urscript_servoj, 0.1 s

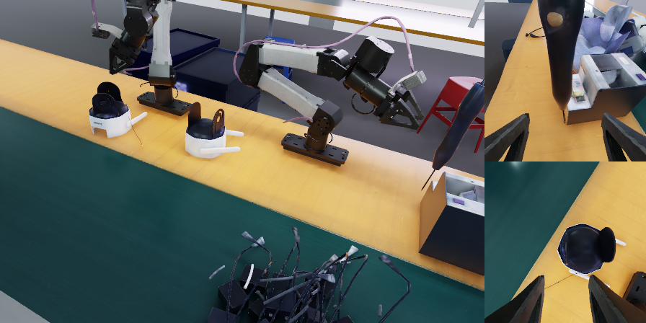R joints 27 69 66 -85 35 85, 202 -282 223, 28 -49 -82, -85 -52 2, 40. L joints 82 16 22 -25 1 -3, 38 509 217, 16 93 -33, 99 -15 6, 65. Camera 881 421 580, -75 -32 -58, -44 90 7
servoj([0.4758, 1.1964, 1.1480, -1.4892, 0.6023, 1.4856]) # right
rq_move(142) # right
servoj([1.4282, 0.2712, 0.3773, -0.4449, 0.0256, -0.0490]) # left
rq_move(70) # left

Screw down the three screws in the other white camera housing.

servoj([0.4738, 1.1934, 1.1460, -1.4849, 0.5994, 1.4803]) # right
servoj([1.4262, 0.2739, 0.3785, -0.4370, 0.0193, -0.0550]) # left
rq_move(69) # left
